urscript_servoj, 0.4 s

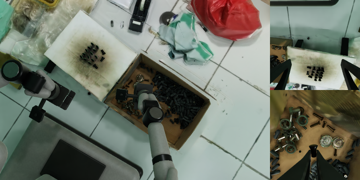R joints -37 28 -64 -73 -21 6 -50, 449 -71 76, 2 29 -96, 92 37 13, 10. L joints -4 72 -7 -141 -23 -51 -91, 302 171 275, -2 -5 -100, 0 100 -5, 89. Camera 370 -105 1462, 6 4 -100, 49 -87 0
servoj([-0.6493, 0.4829, -1.1182, -1.2749, -0.3685, 0.0976, -0.8672]) # right
rq_move(227) # right
servoj([-0.0614, 1.2594, -0.1253, -2.4591, -0.4002, -0.8966, -1.5956]) # left
rq_move(3) # left

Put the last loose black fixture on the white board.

servoj([-0.7063, 0.4598, -1.1337, -1.5192, -0.1827, 0.5883, -0.8544]) # right
rq_move(255) # right
